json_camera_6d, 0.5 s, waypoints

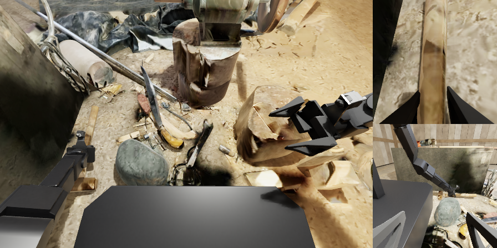R 224 13 388, -99 14 -8, -16 -85 49, 85. L -462 114 772, -27 -18 94, 96 6 29, 32. Base. Camera 759, 1 -50 -87
{"right": {"position": [0.224, 0.013, 0.388], "rotation": [-0.003, -0.500, -0.866, -0.159, -0.855, 0.494], "gripper": 0.085}, "left": {"position": [-0.462, 0.114, 0.772], "rotation": [0.105, -0.982, -0.159, 0.957, 0.056, 0.286], "gripper": 0.032}, "base": [0.000, 0.000, 0.000]}

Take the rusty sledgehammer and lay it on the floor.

{"right": {"position": [0.224, 0.013, 0.388], "rotation": [-0.004, -0.499, -0.867, -0.159, -0.855, 0.493], "gripper": 0.085}, "left": {"position": [-0.460, 0.127, 0.778], "rotation": [0.097, -0.986, -0.133, 0.956, 0.056, 0.288], "gripper": 0.000}, "base": [0.000, 0.000, 0.000]}
